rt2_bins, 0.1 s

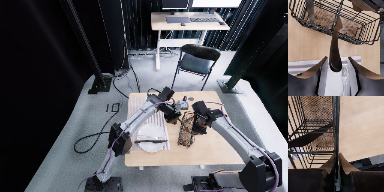R 258 -245 121, 23 -8 -97, -35 -94 0, 5. L 319 -120 177, -13 -74 -66, -99 3 17, 36. Camera -42 60 878, 62 1 -78, 0 -100 -2

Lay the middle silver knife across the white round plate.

0 128 128 128 128 128 128 255 128 126 127 128 128 128 146
